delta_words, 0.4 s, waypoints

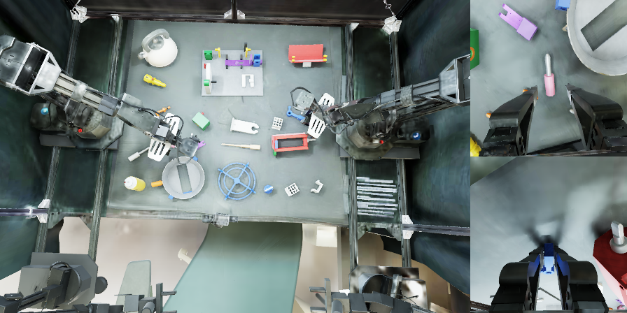R 247 1003 322, -39 90 19, -44 0 -90, 11. L -218 979 228, 3 100 -1, -38 0 -92, 38. Camera 1016, 0 98 18, 100 0 0

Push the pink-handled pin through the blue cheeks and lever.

R tipaway 0 close 11 L left 7 down 20 away 4 ccw 1 tipleft 1 close 8
